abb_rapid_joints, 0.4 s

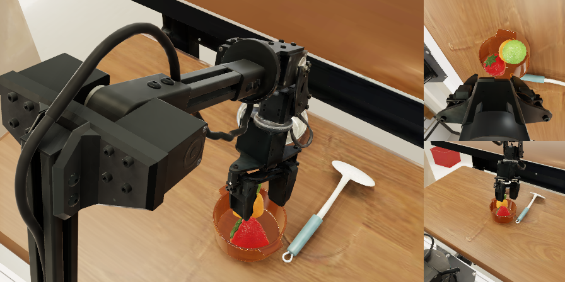R joints -1 19 12 -7 84 -70, 273 -27 84, -41 -12 -90, 86 -37 -34, 47. Camera -9 -144 575, 52 33 -79, 53 -85 0
MoveAbsJ [-1.1,19.2,12.1,-6.6,84.4,-70.3], vmax, fine, tool0;
g_MoveTo 47.1;

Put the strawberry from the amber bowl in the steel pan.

MoveAbsJ [-1.1,19.9,15.0,-7.0,81.2,-70.1], vmax, fine, tool0;
